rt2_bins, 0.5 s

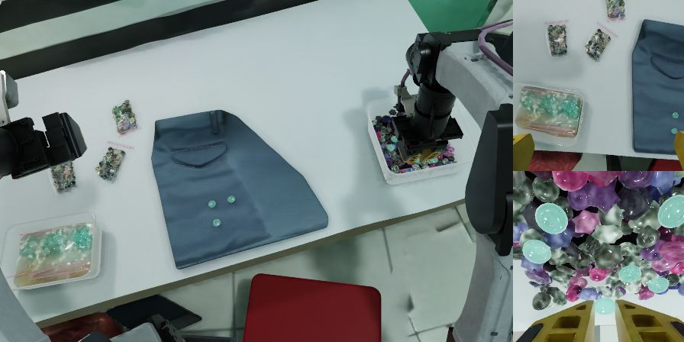R 375 -206 49, -16 -2 -99, 16 -99 0, 13. L 239 372 304, 43 19 -88, 38 -92 -1, 94. Camera 3 -3 725, 45 14 -88, 6 -99 -12

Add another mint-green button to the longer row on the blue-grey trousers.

0 121 203 158 131 119 185 233 128 128 128 128 128 128 0
